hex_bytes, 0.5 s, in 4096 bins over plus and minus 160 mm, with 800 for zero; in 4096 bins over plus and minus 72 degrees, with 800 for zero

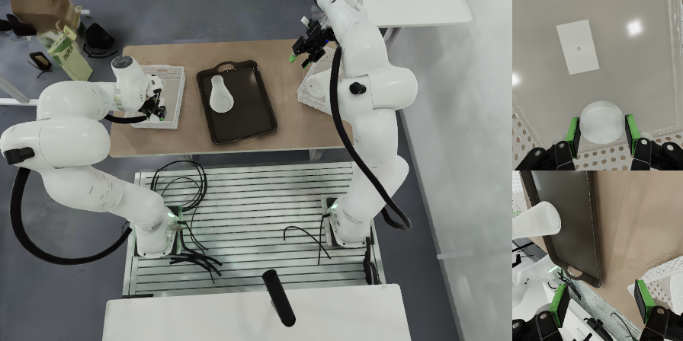R 159 984 849, -60 75 -29, 73 66 18, 72. L -452 1124 682, -1 100 0, 96 1 -28, 52. Camera 1143, -1 93 36, 100 1 0

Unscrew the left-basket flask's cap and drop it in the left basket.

7EAC145FC68286CB581FD8058028017FC8047FFD91
